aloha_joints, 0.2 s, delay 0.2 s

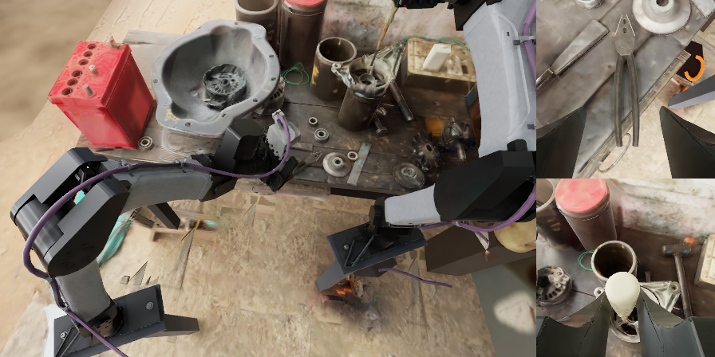R joints -20 74 90 -37 -10 -1, 366 -412 375, 92 -13 -36, -16 -99 -4, 22. L joints -62 113 64 19 12 7, 231 -148 61, 23 -84 -50, -96 -27 0, 69. Camera -115 0 702, 44 -14 -89, -29 -96 0
[-1.080, 1.978, 1.115, 0.327, 0.218, 0.118, 0.79, -0.351, 1.286, 1.565, -0.653, -0.167, -0.025, 0.26]

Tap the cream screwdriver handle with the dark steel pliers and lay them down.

[-1.080, 1.978, 1.115, 0.327, 0.218, 0.118, 0.80, -0.417, 1.263, 1.499, -0.549, -0.273, -0.083, 0.00]
